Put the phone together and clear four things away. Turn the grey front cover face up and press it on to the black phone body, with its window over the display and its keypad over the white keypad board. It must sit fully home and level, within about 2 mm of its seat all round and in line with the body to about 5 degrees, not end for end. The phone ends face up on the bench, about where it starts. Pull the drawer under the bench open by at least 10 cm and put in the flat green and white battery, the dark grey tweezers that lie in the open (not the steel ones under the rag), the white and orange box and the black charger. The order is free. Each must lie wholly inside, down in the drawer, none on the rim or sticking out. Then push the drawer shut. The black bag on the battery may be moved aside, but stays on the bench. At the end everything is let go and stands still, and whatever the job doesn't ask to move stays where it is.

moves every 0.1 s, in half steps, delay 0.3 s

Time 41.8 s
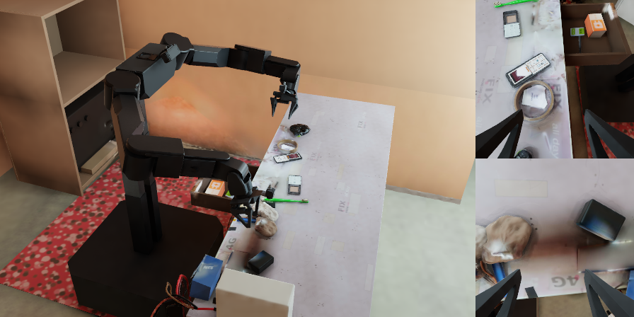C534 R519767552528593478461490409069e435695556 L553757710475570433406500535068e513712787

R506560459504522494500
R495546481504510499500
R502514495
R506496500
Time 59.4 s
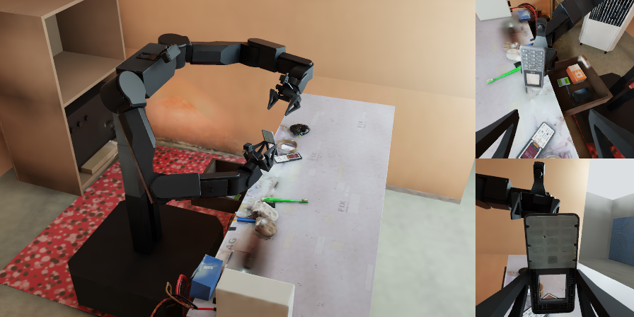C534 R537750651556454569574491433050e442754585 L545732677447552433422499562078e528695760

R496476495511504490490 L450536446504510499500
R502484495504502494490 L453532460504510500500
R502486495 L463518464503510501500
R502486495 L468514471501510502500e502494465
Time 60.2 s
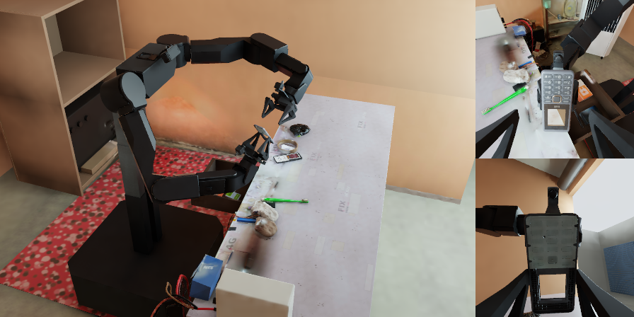C534 R533745656550430550571500430050e440765596 L538732660441548435426500567078e530686746

R502494499 L485498476499506498500
R502494499 L495500491
R502496499
hold
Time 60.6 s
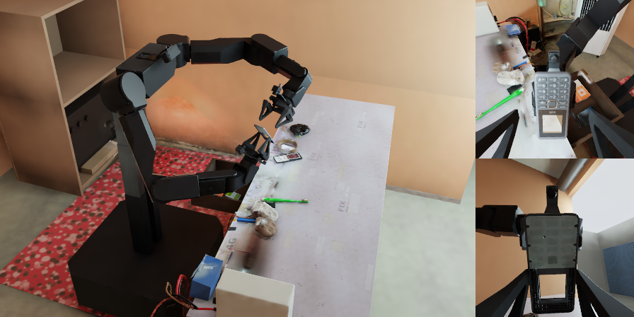C534 R533744655550429550571500429050e440765596 L535733657438549438429499570078e530686743

hold
hold
hold
hold
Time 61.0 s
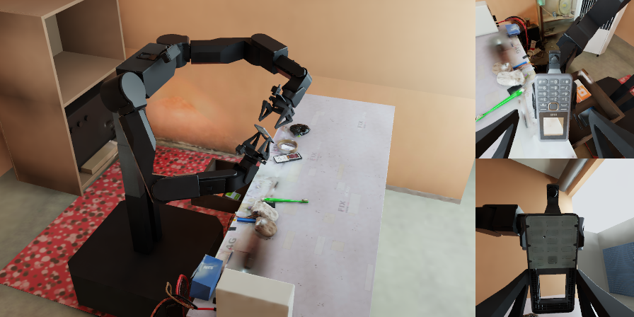C534 R533744655550429550571500429050e440765596 L534734657439549438429500570078e530685742

hold
L496502495
L491504488
L481508483
L475510477
L473512478e499490479
L473514478e500490477
L479510484
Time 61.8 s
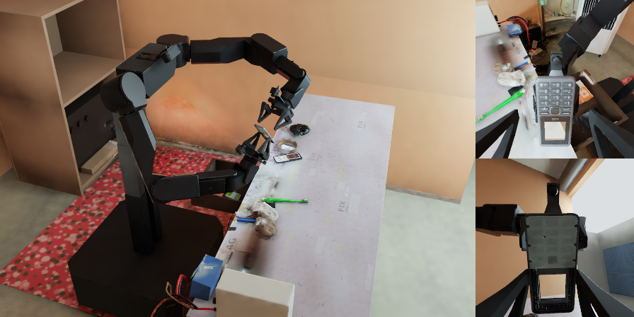C534 R533744655550429550571500429050e440765596 L533735655440549437428500569078e530685742

L483506489
L490504491
L491502493
L493502494
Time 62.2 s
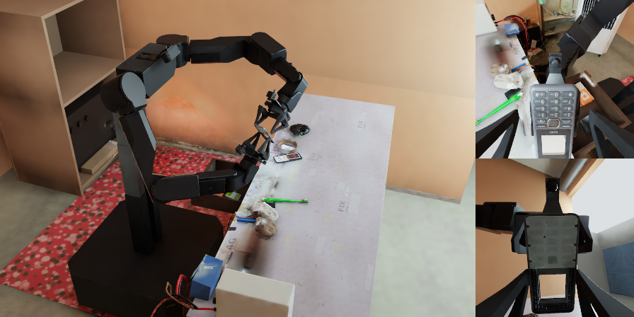C534 R533744655550429550571500429050e440765596 L530737652440550438428500570078e530684740

L493502494
L493502492
L493502494
L497502497
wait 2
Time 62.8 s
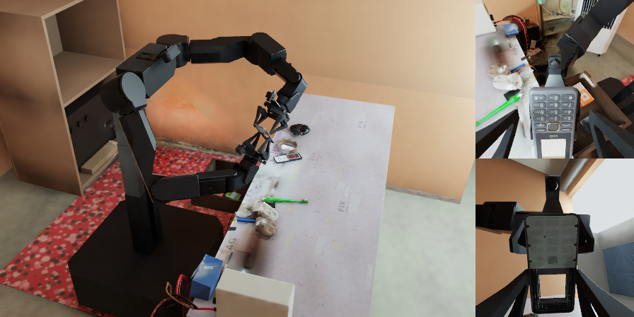C534 R533744655550429550571500429050e440765596 L530737652439550438429500570078e530684739

hold
L499502498
L497502499
L497504499
hold
Le500494496
Le500492496
L496504501
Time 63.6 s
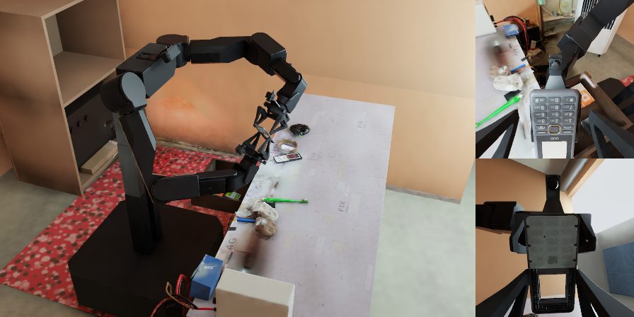C534 R533744655550429550571500429050e440765596 L530737651439550438429500570078e530684739

hold
L500496500
L500496500
hold
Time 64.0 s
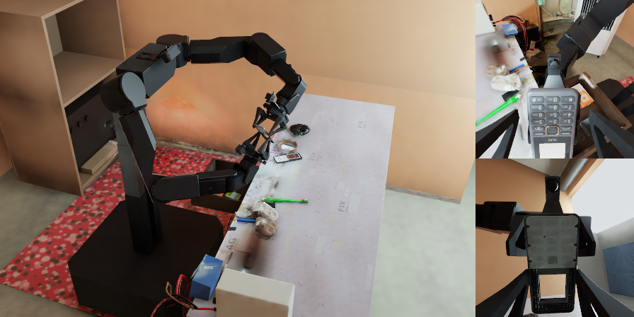C534 R533744655550429550571500429050e440765596 L529738651438549438429499570078e530684739

L503498501
hold
hold
hold
hold
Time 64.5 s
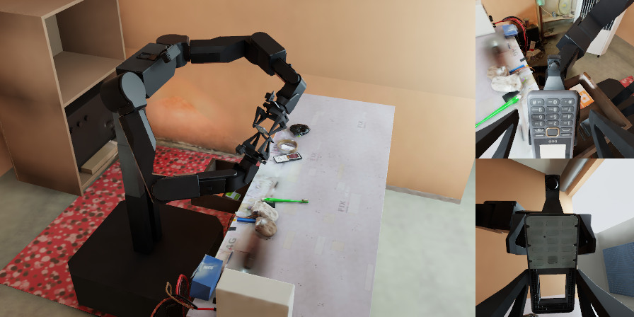C534 R533744655550429550571500429050e440765596 L529737651439549438429500571078e530683738

L503500501500500500460
L503500501500500500460
L502498499500500500460
L500498500501500502460
L500498500501500502460
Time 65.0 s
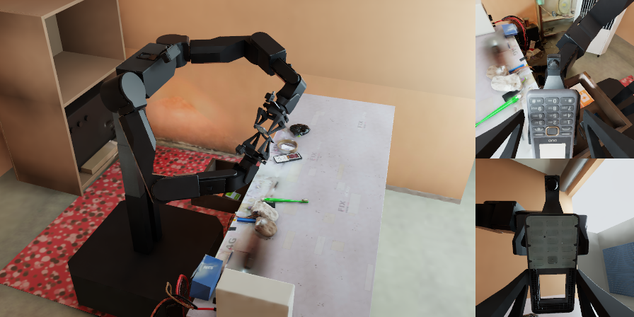C534 R533744655550429550571500429050e440765596 L529738651439550438429500571058e530683738

L500500500500500500460
hold
hold
hold
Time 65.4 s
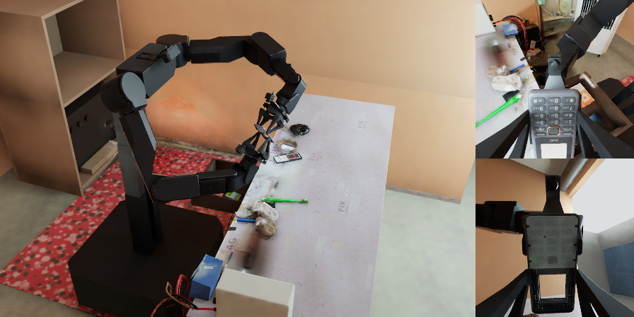C534 R533744655550429550571500429050e440765596 L529738651439550438429500570050e530683738

hold
R499500498500500500530
R499500498498500501530
R499500498498500501527
R499498498500500500508
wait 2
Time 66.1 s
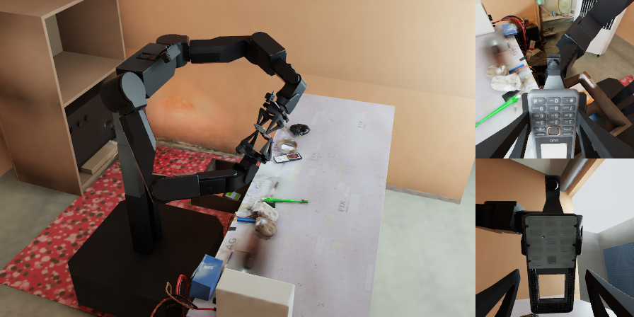C534 R533744655550429550571500429075e440765596 L529738651439550439429500571050e530683738

hold
R488508491 L507492508
R479516482 L517484517
R459536468498502505500 L542500538510510479490
R443556455494506513500 L566520559521518458490
R412566462483514536500 L566526546521520454490e498490494
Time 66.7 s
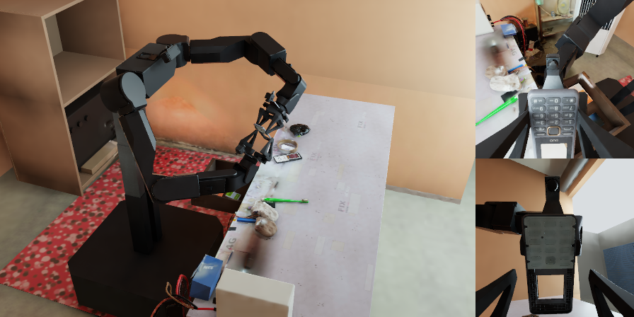C534 R532743655549428549571500430079e439765596 L528737652437549440430499571050e530683739

R396556477477520553500 L551548539526526448490e498484482
R372524494477518553500 L535560538531534446490
R378506509477516553500 L528562541533538445490
R380492514479516553500 L524572542532534448490
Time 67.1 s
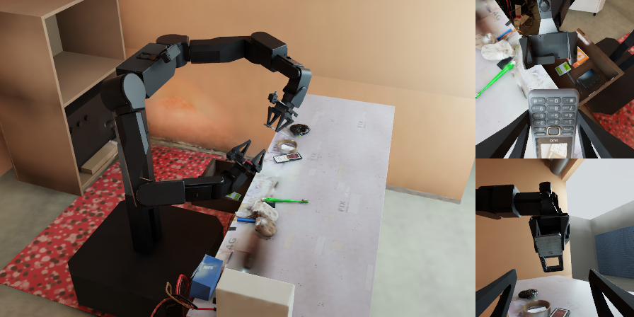C534 R523754648565444551564505424079e424765589 L541745665450576459441505580050e530682739

R381494512477518553500e376476492 L528584547534534447490e497488474
R379498513477518553500e390478502 L512586532523524470490e500506472
R383498513477518553500 L499584522516514486490
R386500514478516555500 L496562501503504497490
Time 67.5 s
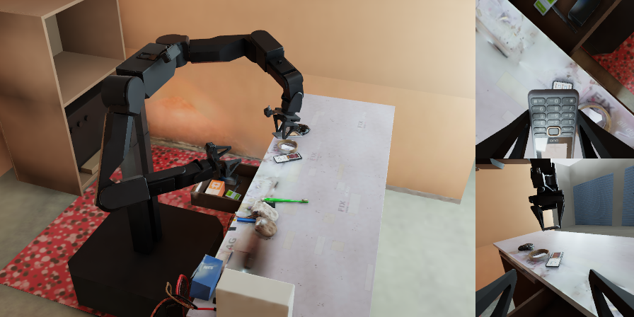C534 R503760646589488545546513412079e396762583 L551759673481597487462505593050e530680735

R387500516478518555500 L485556506
R383516528480518556500 L490534502
R385526536485518557500 L501514502
R416552554497510539500e443542593 L501510502e498494490
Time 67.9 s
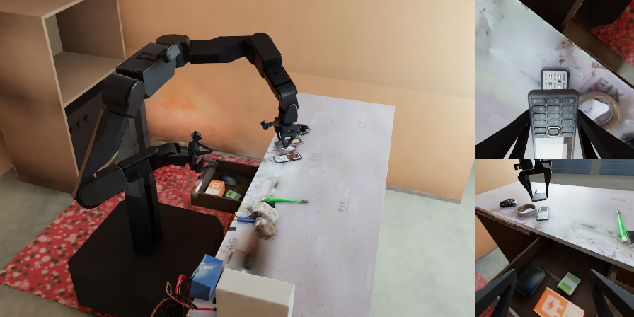C534 R482764644590535525524506403079e380761585 L552771676491600496471501596050e530682731

R444572561504504518500e435520579 L501510502e498492490
R459580540501502515500 L500506506
R471574532501500515500 L508494499
R487542517501500508500 L504496499
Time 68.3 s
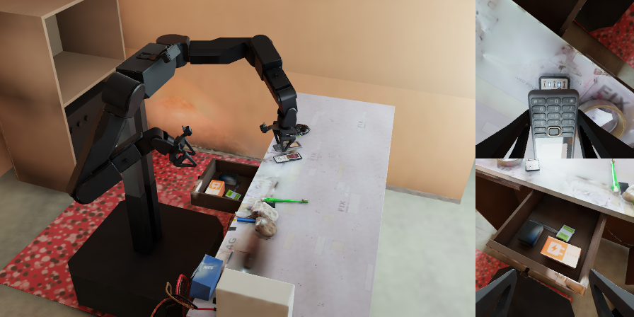C534 R465769648578561509512499401079e373766597 L551774676489599497471500596050e530684731

R485528516501498508500 L504496499
R488518513500498506500
R488518513502498506500
R489516510502500506500
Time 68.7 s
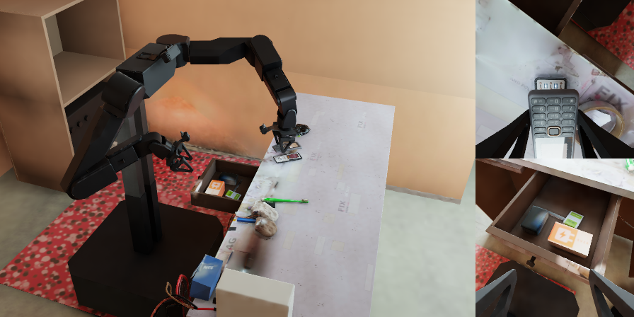C534 R462778651576565508511499401079e367766602 L551775677490599498471499596050e530684730

R489518510500500506500
R491514510
R496508506
R499504503
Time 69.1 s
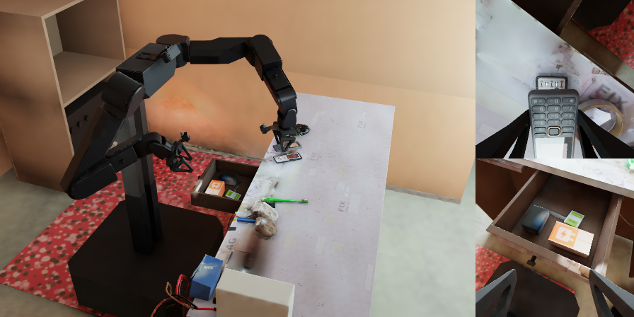C534 R461778652576565508511500401079e367766602 L552775677490600498471500596050e530683730

hold
hold
hold
hold
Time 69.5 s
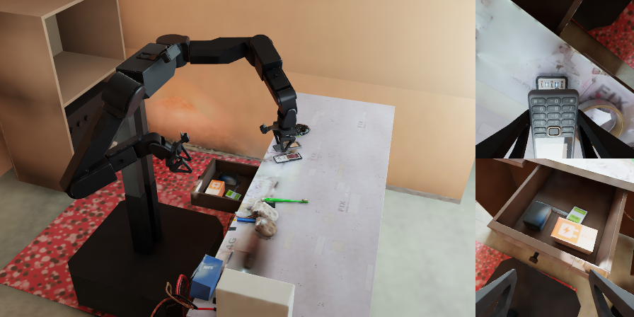C534 R461780653575566509512500401079e367767603 L552775677490599497471500596050e530683730

R500518500500500500460 L502502499
R498536501500500500460 L502504499
R493570498500500504460 L504510500502502499490
R491592499500498506460 L504514499
R499596492498498507471 L504518500502504499490
R505588485496500506487 L500518500
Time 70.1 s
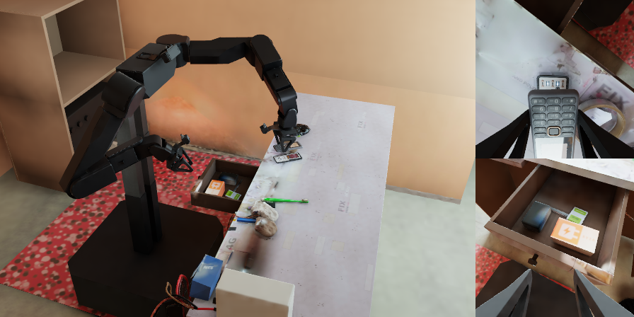C534 R462783654576564509511500401037e366767603 L552774677490599497471500596050e530683730

R525552476492500503500 L498522505
R539522473 L497524503
R559494470 L496524501
R560492467 L492526503
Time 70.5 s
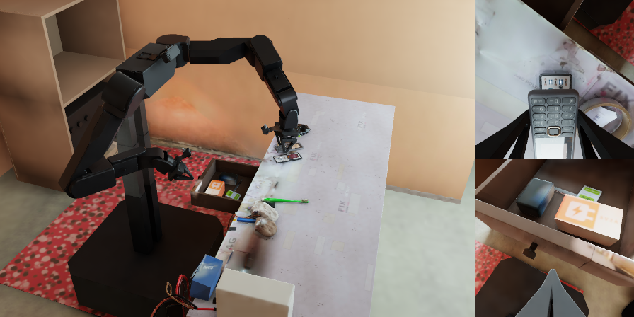C534 R461799655574566510511503401000e366767603 L553775676491600496472501596050e530683728

R575494466 L489530504
R592494462 L489532506
R622488449497504492500 L489532506
R635488444498504494500 L489532506e503528501
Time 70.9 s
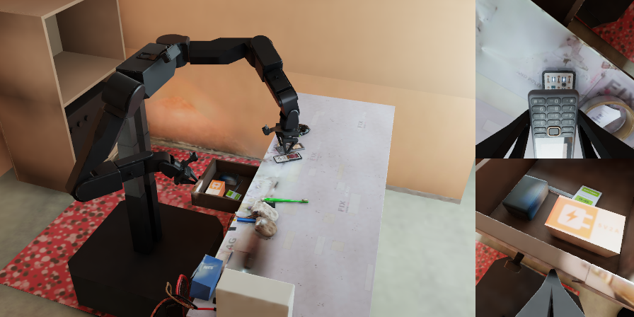C534 R468801652573568511513501401000e373769601 L554776675492600496472502596050e530684728

R639488443498506494500e599522498 L489530506e503528503
R637488443495506493500e598516500 L485530501
R618490450498506494500 L491522503
R602490454 L492518503
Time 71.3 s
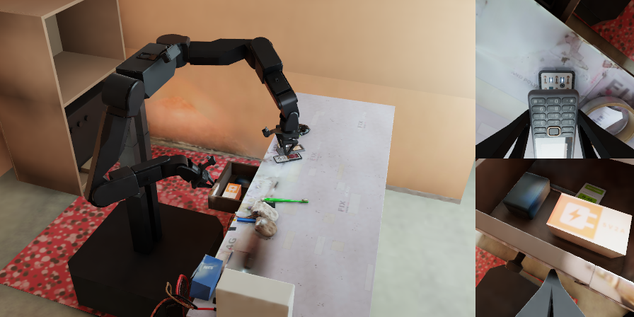C534 R490802646572568511514501401000e390773599 L554779676492600497472501596050e530686728

R575490462 L492518503
R559490468 L492518503
R543490473 L491518503
R540488475 L491518503
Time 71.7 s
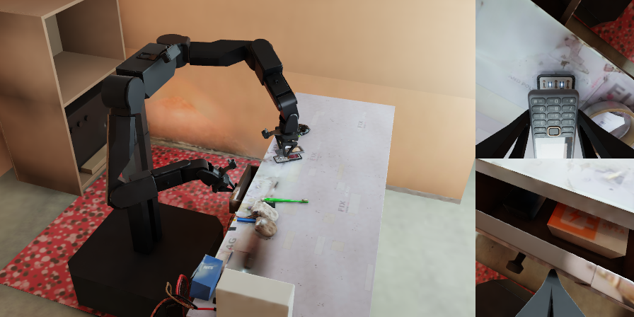C534 R506802641573568510513500401000e403774599 L554780676492600497472501596050e530687728

R532488478 L490518502
R527488480 L490514502
R520488480 L496506500
R517488483
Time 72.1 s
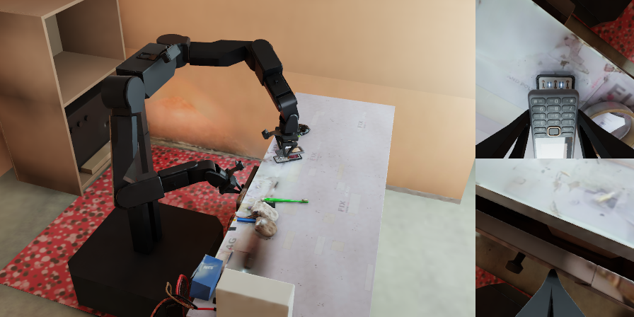C534 R512802639573568510513500401000e408774599 L554781676491600497472500596050e531688728

R517486483
R517486483
R517486483
R514486486
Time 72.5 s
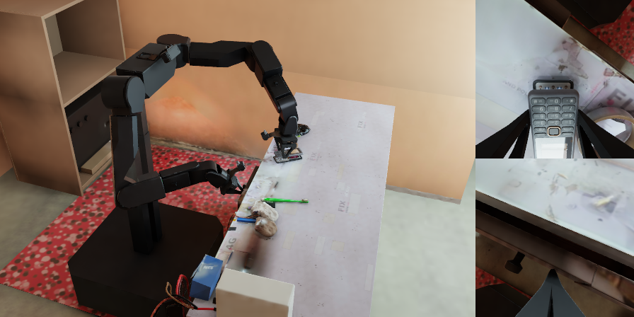C534 R513802638573568510513500401000e409774598 L553782677491600498472500596050e531689728

R510486488
R506490493
R506490493
R493486498499502498540 L496500500
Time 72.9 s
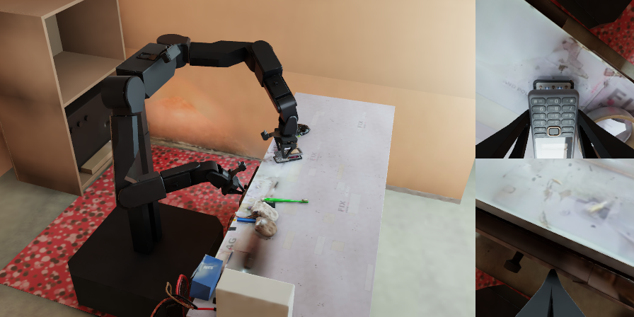C534 R514802637573568510513500401000e410774598 L553782676491600498472500596050e531689728

R479480501499502498540 L493502498
R452464496501502497540 L490504497
R431448485499500496532 L492508501
R428420448497496499518 L492508501
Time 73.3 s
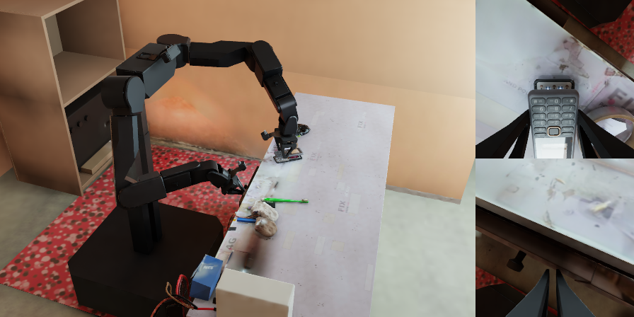C534 R513801639572568511513502401027e408774598 L554782676492600497472500596050e531689728

R434408424497492503508 L494508500
R455382395496494500500 L494510500
R462376390495494498500 L496510500
R470374396494494496500 L496512500
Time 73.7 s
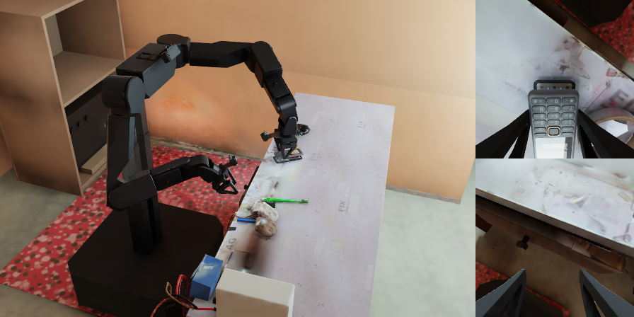C534 R504792633572569511512503401058e402770592 L553783676492600498472500596050e531690728

R469384398493494498500 L496510501
R476414428493494498500e467434450 L500510504
R481440449492498496500e475456473 L500510504
R488472485 L500510504
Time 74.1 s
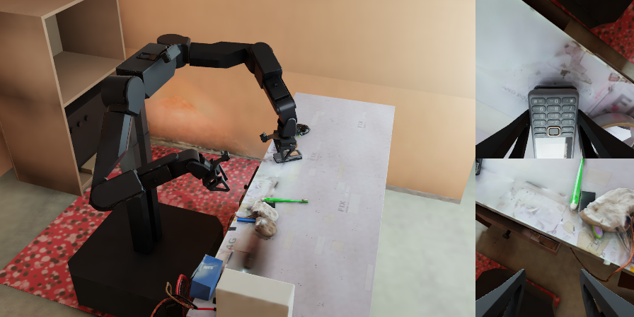C534 R497772612570571514515504401058e394755576 L552784676491600497473500596050e531690727

R489492504 L500510504
R489498506 L497512503
R490500508 L495514504
R490500508 L493516505
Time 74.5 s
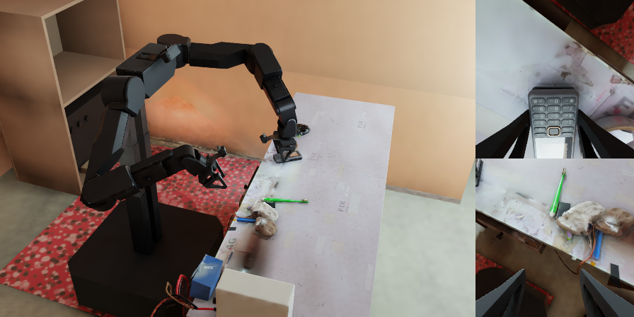C534 R495762603571570512515502401058e390747570 L552785676491600497472500596050e531691727

R490500508 L494518507
R491500505 L492520507
R495500504 L489522506
R495502504 L490520508
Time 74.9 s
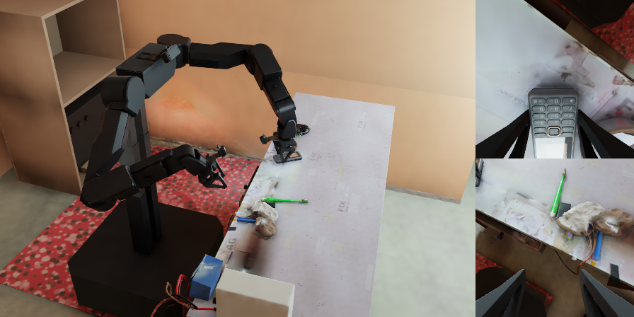C534 R495761603571570512516502401058e390747570 L552786676491600497473500596050e531692727

R497502503 L489520506
R498502501 L489518506
R497504499 L489518506
L489518506
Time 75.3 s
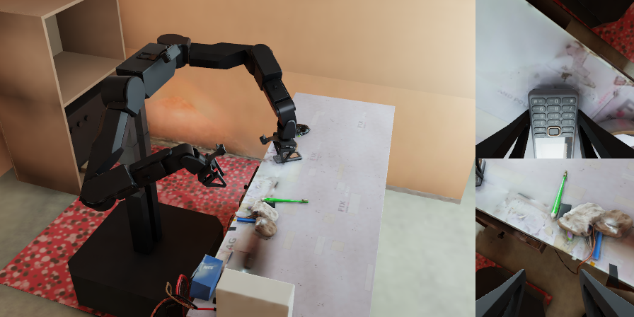C534 R495761603571569513517501401058e390746569 L552787676492600497472501596050e531692727

R498504501 L489518506
L489518506
L489518506
L489518506
L490518508
L496510506
L503500503
L509492501
L511484500
L507474502
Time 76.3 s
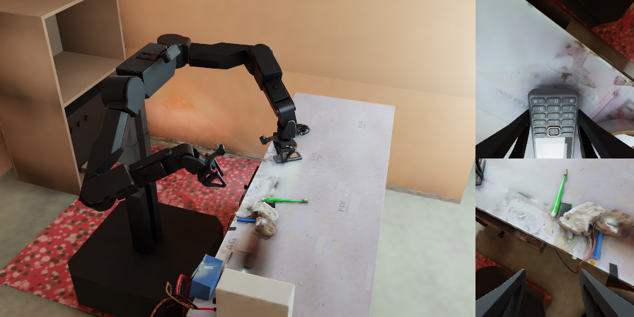C534 R494761603571570512517501401058e390746569 L552787676491600497472501596050e531692727

L501468504
L503468503
L501476502
L503486508
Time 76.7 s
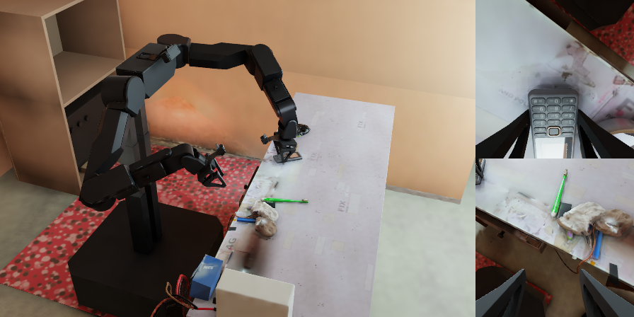C534 R494761603571570512517501401058e390746569 L552786676489599498472499596050e531692726

L505486507
L507486508
L507486508
L507486508
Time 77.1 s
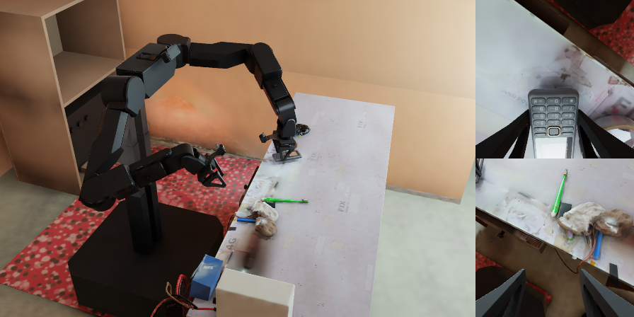C534 R494761603571570512517501401058e390746569 L551784675490599498473499596050e531690726

L510488509
L509490507
L507496508
L505500509
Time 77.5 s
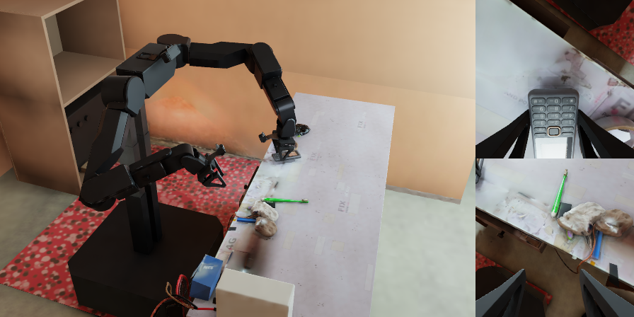C534 R494761603571570512517501401058e390746569 L551784675490599498474499596050e531690726

L505500509
L505500509
L505500509
L505500509
L505500509
L503500508
L501500504
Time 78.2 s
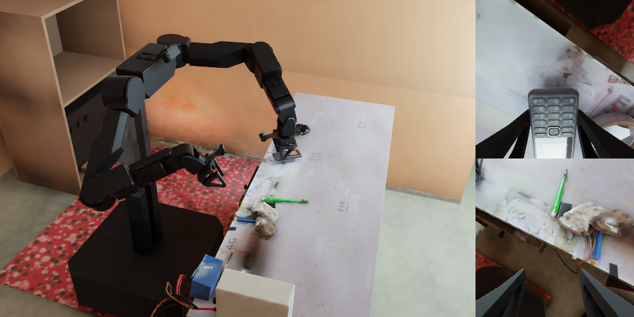C534 R494761603571570512517501401058e390746569 L551783675490600498474500596050e531689727

hold
hold
hold
L494508502
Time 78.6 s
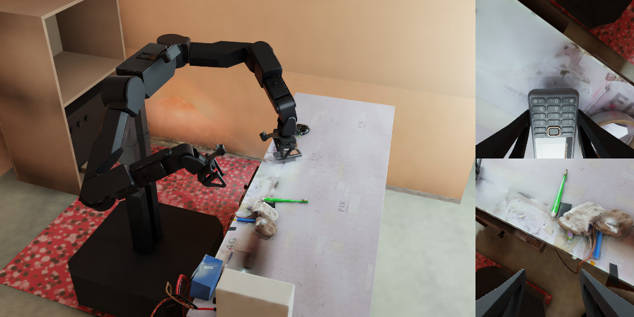C534 R494761603571570512517501401058e390746569 L552783676490600498473500596050e531689727

L491514503
L489518504
L488522502
L492520501
L494524500
L496524501
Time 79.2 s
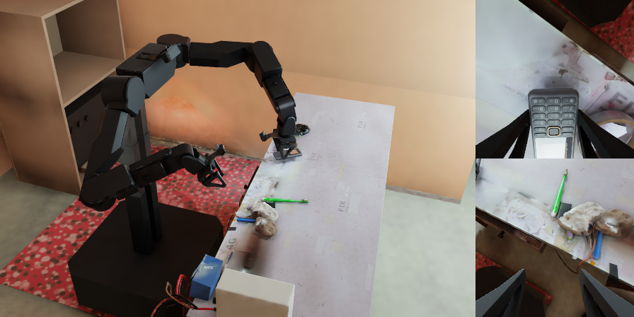C534 R494761603571570512517501401058e390746569 L552783676492600498473500596050e531689728

L496524500
L499522498
L499522496
L494524496
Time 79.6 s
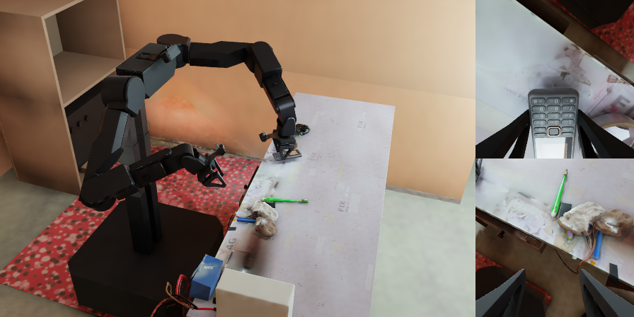C534 R494761603571570512517501401058e390746569 L552783676491600496473501596050e531690728

L492522496
L489520493
L486520492
L489520493
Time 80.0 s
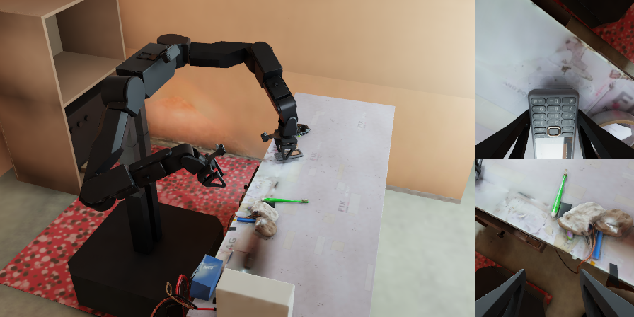C534 R494761603571570512517501401058e390746569 L553784676491600496472501596050e531690728

L486520492
L489514493
L493506492
L497500491
L497500491
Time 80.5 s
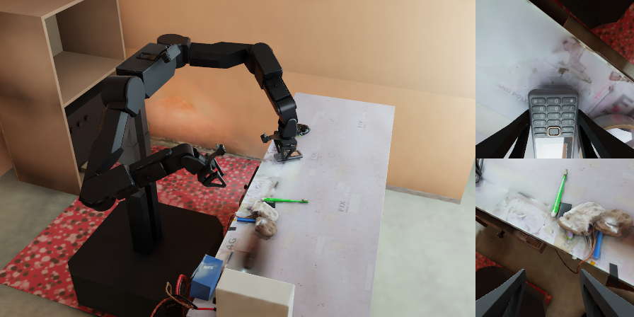C534 R494761603571570512517501401058e390746569 L553786677491600497472500596050e531691728

L497500491
L495500491
L495500491
L495500491
L496500495
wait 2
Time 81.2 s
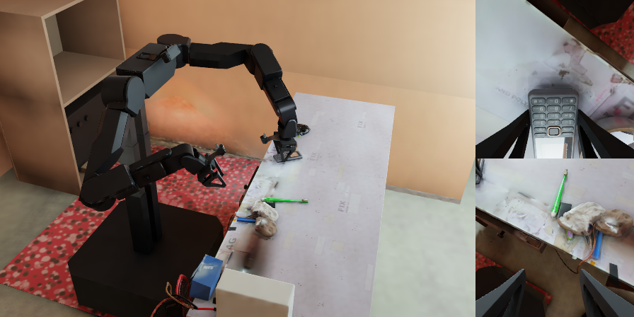C534 R494761603571570512517501401058e390746569 L552786676491600497472500596050e531692727

hold
L499500498500502500514
L499500498500502500513
L500500500500502500512
hold
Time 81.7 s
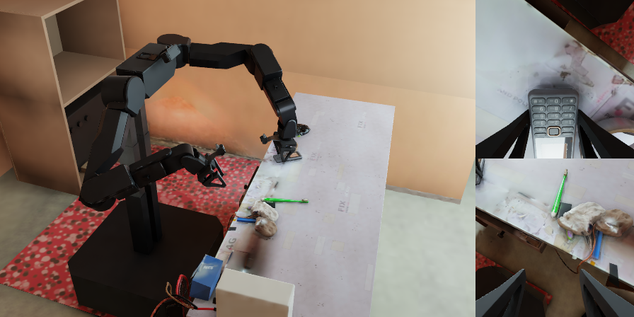C534 R494761603571570512517501401058e390746569 L552786676491600497472500596050e531692727

hold
hold
hold
L504492499
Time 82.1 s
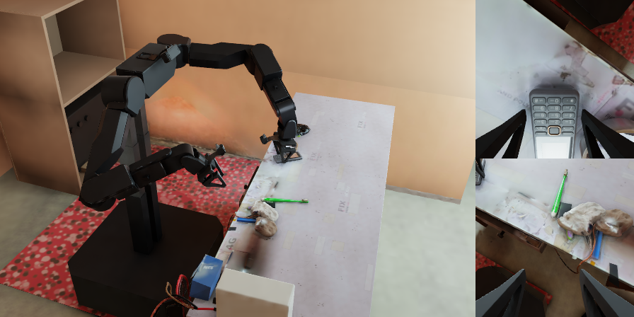C534 R494761603571570512517501401059e390746569 L552786676490599497473500596061e531692727

L506484500
L506460500
L509436497
L509400495
L504386499
L501410502
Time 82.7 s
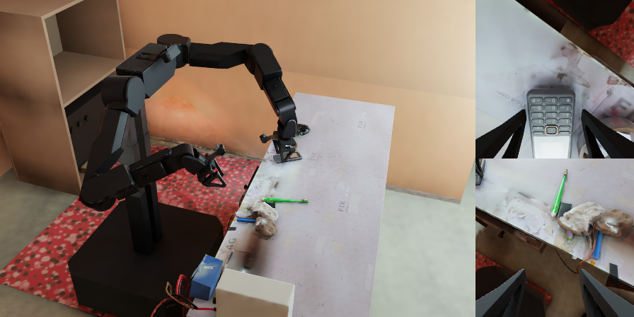C534 R494761603571570512517501401059e390746569 L552784676489599498473499596061e530690727

L505436507
L506470515
L506486517498494501500
L511488517497494499500
